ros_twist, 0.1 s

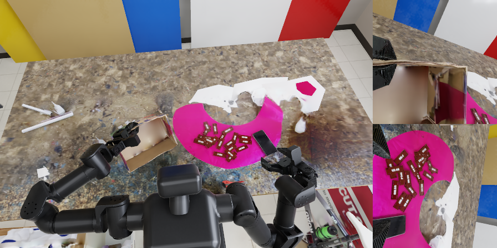R 268 -446 259, 75 31 -59, 38 -92 1, 95. L 493 209 258, 79 -38 -49, -60 -28 -75, 3. Camera -141 -31 1329, 50 -2 -87, -9 -100 -2

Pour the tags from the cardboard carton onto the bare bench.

right_twist: {linear: {x: 0.000, y: 0.000, z: 0.000}, angular: {x: 0.00, y: 0.00, z: 0.00}}
right_gripper: {position: 0.095}
left_twist: {linear: {x: -0.038, y: -0.021, z: -0.039}, angular: {x: -0.32, y: 0.60, z: -0.01}}
left_gripper: {position: 0.000}
